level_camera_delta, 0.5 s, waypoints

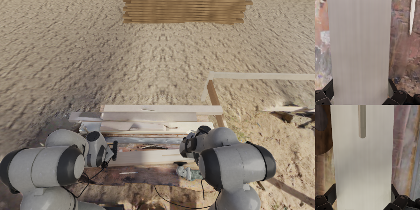R 270 1121 448, 0 100 0, -5 0 100, 88. L -340 1121 416, 0 100 0, 5 0 -100, 88. Camera 1150, 0 78 63, 100 -1 0

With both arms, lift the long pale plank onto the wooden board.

R501505502501500499455 L500506501500500500455
